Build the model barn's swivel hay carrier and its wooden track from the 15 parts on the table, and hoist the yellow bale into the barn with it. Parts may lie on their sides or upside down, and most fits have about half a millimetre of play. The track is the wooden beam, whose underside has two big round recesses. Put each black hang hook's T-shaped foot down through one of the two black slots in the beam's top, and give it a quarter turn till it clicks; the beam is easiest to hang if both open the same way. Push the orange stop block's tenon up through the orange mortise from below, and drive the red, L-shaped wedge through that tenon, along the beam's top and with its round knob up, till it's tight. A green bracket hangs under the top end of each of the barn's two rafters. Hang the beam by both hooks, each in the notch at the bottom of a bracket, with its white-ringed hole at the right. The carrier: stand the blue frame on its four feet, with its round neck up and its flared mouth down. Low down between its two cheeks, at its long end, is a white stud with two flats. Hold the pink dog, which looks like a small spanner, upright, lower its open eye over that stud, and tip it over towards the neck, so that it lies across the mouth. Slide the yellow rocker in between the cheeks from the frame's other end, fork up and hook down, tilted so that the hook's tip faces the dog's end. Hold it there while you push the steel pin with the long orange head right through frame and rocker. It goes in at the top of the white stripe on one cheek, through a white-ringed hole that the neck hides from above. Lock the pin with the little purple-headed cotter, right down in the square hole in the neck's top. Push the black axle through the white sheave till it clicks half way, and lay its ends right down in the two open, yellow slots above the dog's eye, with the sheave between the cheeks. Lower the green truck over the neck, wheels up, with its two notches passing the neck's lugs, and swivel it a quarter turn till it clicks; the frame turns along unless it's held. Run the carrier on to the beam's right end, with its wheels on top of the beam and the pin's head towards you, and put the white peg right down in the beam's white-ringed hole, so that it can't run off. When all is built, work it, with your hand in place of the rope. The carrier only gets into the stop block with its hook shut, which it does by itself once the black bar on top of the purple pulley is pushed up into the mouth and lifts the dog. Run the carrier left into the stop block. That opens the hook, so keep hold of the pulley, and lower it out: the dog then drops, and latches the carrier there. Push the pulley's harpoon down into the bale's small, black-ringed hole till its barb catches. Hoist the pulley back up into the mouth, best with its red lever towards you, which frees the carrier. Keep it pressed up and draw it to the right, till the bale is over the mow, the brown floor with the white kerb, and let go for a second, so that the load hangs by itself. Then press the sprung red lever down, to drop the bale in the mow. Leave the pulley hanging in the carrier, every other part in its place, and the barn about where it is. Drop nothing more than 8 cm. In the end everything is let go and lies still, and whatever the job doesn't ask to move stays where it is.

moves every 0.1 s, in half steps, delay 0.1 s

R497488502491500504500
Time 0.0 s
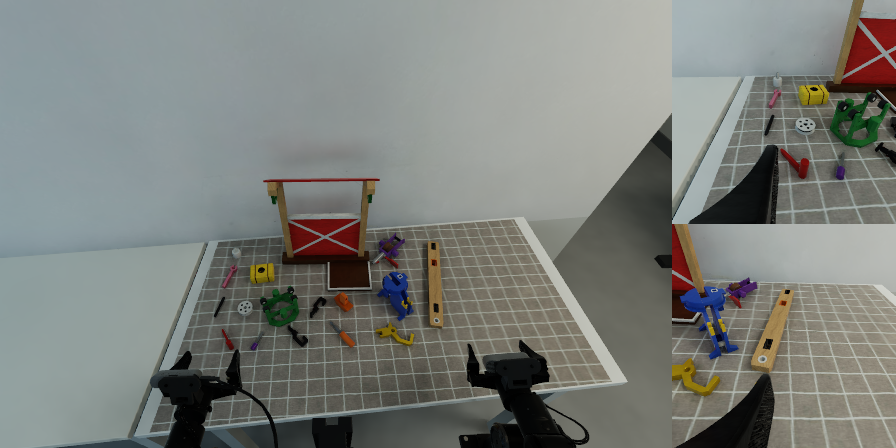C549 R589688326504536593599483502100 L436688320501532595600492501100

R495474504482500509500
R492456513471502511500
R491446522466502515500
R489446533462504516492
R490450540459504515492
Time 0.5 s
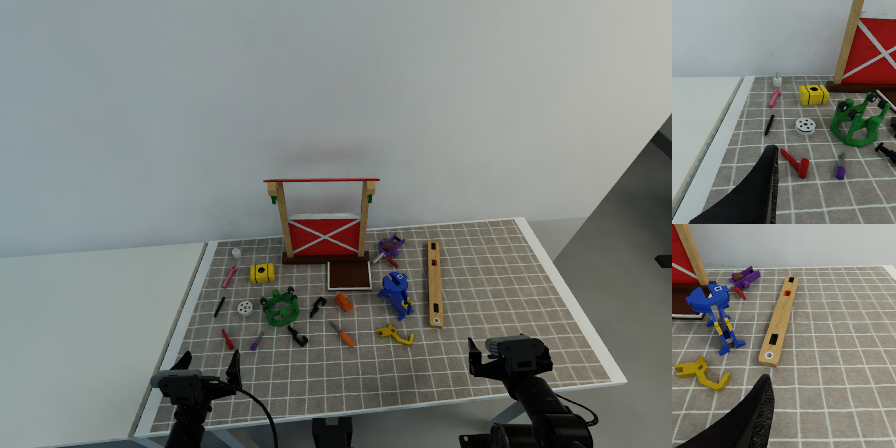C549 R588682328502551586599489504098 L436688320501532595600492501100

R487458549457506516490
R484464556457508516493
R485474563458508514491
R487482569458508511494
R486494575459508508491
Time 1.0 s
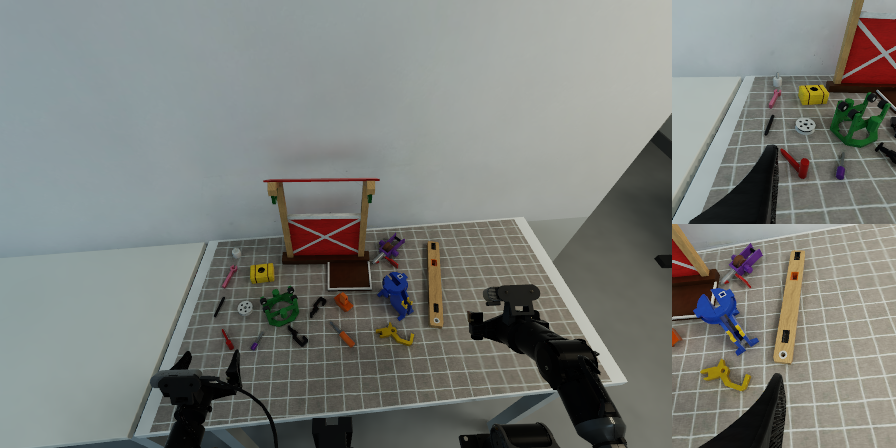C549 R585675338499574567600499502082 L436688320501532595600492501100

R482502580459510508494
R479514580460510510491
R479524580460510507494
R484522556472506506500
R482526553474508505494
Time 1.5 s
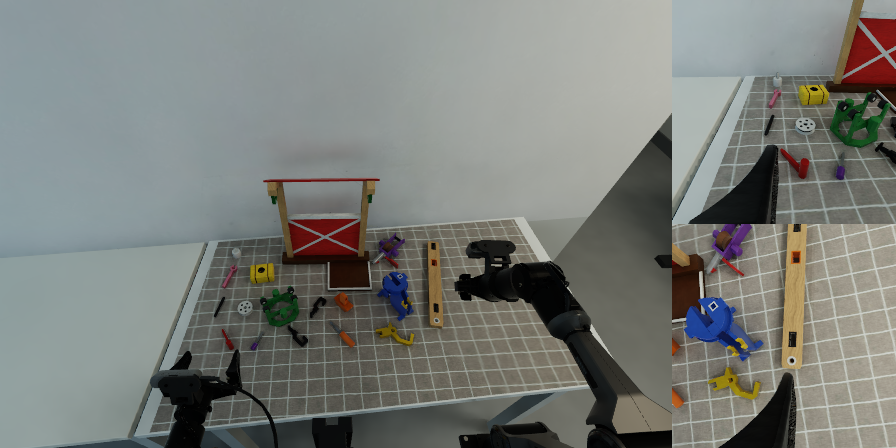C549 R582677354499590543600503496070 L436688320501532595600492501100

R482534556472508506494
R481534551474508505500
R481544549474508505492
R480552550472508503492
R480554550474508505500
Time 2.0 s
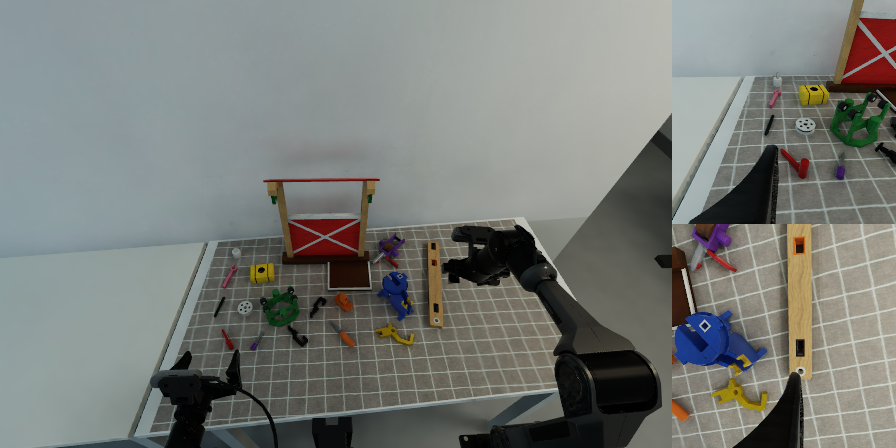C549 R579685364499597526600503491059 L436688320501532595600492501100

R479562545475508503500
R478566541475508503500
R480570540476508501500
R482568533478506501500
R485558523484506502500
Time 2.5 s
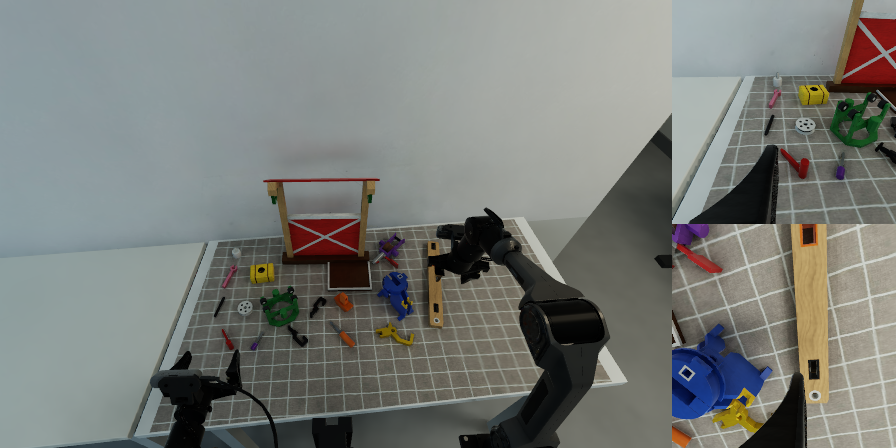C549 R575699373499600508599502487057 L436688320501532595600492501100

R487548517488504501500
R489538516491504502500
R490524513
R492518509
R494516505
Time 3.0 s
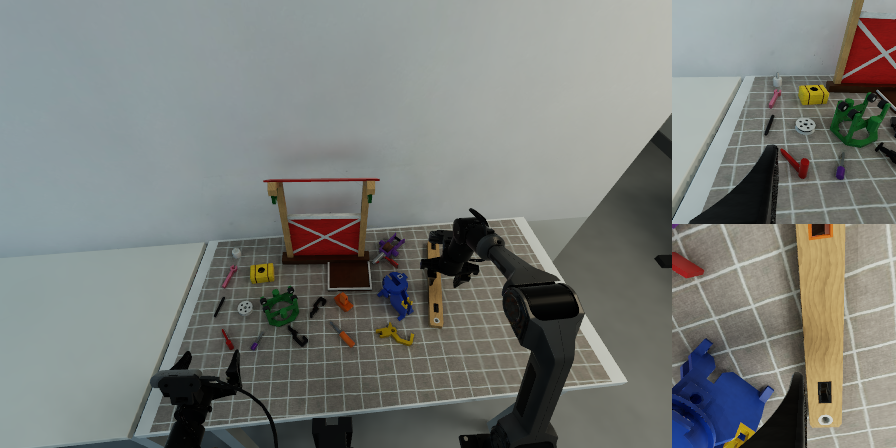C549 R574708375500600500599500485057 L436688320501532595600492501100

R495518506498504501500
R495520506
R494522502
R494520505
R495518504498502501500
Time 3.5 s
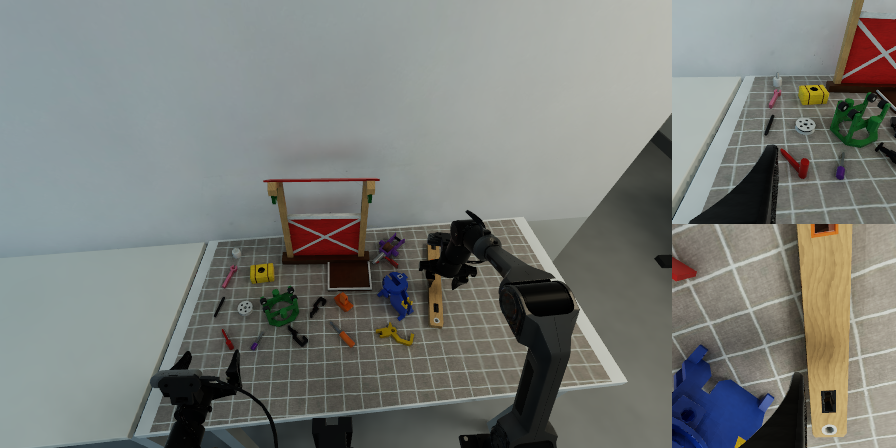C549 R574711376500600500599500484057 L436688320501532595600493501100

R496514501
R496510498
R496506501
R496504501
R496504501
R496502501
R496502501
R496502501
R496502501
R496502501
R496502501
hold
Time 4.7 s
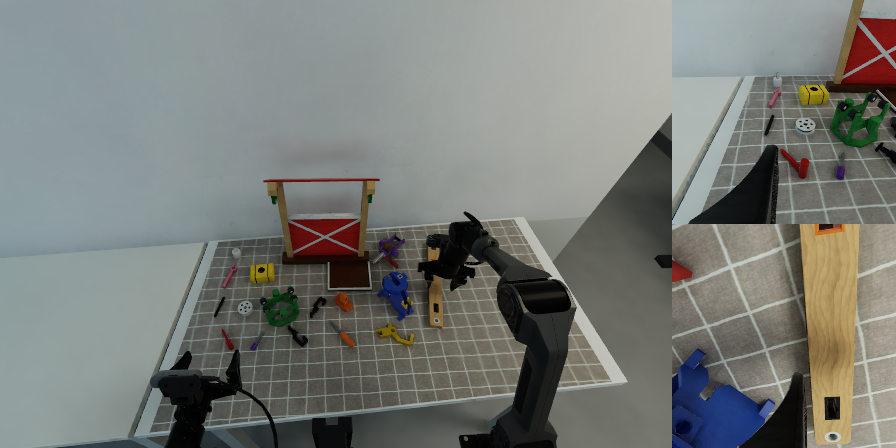C549 R573713376500600499599500484057 L436688320501532595600493501100

hold
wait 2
R502518503
R504532505
R504540505502498499500
R506534501
